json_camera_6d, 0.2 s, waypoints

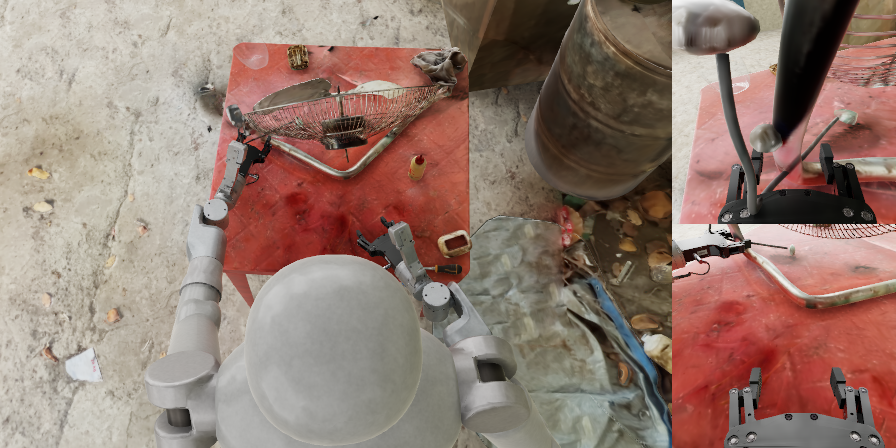R 92 13 1261, -50 -64 59, 86 -47 22, 64. L -213 -235 1373, 33 -85 41, 93 37 0, 53. Camera 1267, -2 -32 -95
{"right": {"position": [0.092, 0.013, 1.261], "rotation": [-0.132, -0.615, -0.777, 0.856, -0.467, 0.223], "gripper": 0.064}, "left": {"position": [-0.213, -0.235, 1.373], "rotation": [0.149, -0.381, -0.912, 0.931, 0.366, -0.001], "gripper": 0.053}}

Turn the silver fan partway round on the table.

{"right": {"position": [0.092, 0.013, 1.261], "rotation": [-0.133, -0.614, -0.778, 0.855, -0.468, 0.223], "gripper": 0.063}, "left": {"position": [-0.212, -0.240, 1.374], "rotation": [0.148, -0.380, -0.913, 0.931, 0.365, -0.001], "gripper": 0.052}}
